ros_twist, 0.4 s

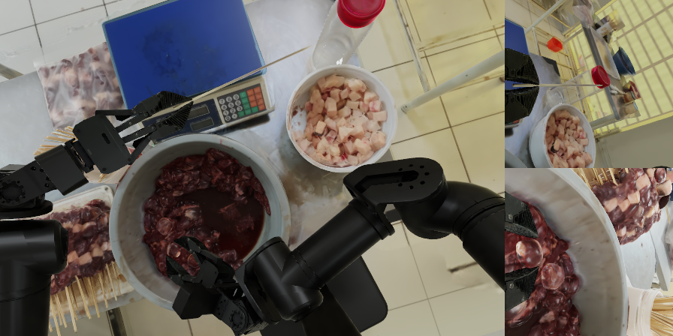R 286 237 74, 63 52 -57, 63 -77 0, 37. L 506 37 287, 13 -93 -35, -91 3 -42, 3. Camera 327 -6 735, 7 -2 -100, -45 -89 -2

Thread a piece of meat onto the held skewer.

right_twist: {linear: {x: 0.001, y: 0.000, z: 0.002}, angular: {x: -0.01, y: 0.00, z: 0.00}}
right_gripper: {position: 0.027}
left_twist: {linear: {x: 0.000, y: 0.000, z: 0.000}, angular: {x: 0.00, y: 0.00, z: 0.00}}
left_gripper: {position: 0.000}
